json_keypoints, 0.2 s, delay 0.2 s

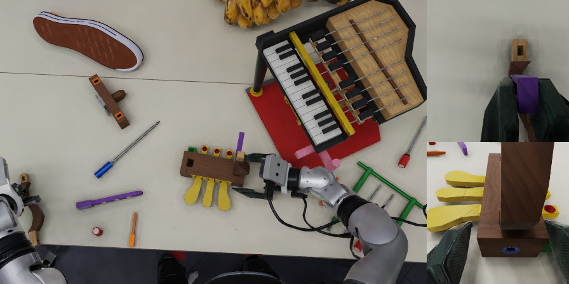R 308 -23 27, 19 93 -33, 98 -20 1, 64. L 278 449 36, 49 14 -86, 27 -96 -1, 10. Camera 87 38 933, 31 0 -95, -2 -100 0
{"right": {"points": [285.0, -134.0, 66.3, 266.6, -14.7, 26.7, 348.7, -31.1, 27.4]}, "left": {"points": [219.1, 432.3, 139.2, 282.1, 435.0, 36.0, 274.0, 463.9, 36.2]}}

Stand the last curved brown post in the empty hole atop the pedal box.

{"right": {"points": [282.9, -152.2, 74.3, 265.3, -32.9, 33.8, 348.0, -50.3, 34.7]}, "left": {"points": [219.2, 433.4, 164.9, 279.9, 439.5, 61.1, 274.5, 458.7, 61.0]}}
